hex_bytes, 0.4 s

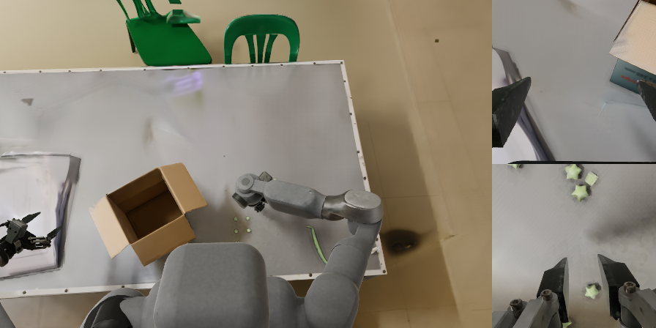R 54 1409 421, 8 99 9, 75 0 -66, 27. L -617 1179 305, 38 59 71, 87 3 -49, 88. Camera 1453, 1 92 39, 100 -1 0

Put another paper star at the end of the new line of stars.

BA85D58BF7A478DB3AAF4800800800800800800000
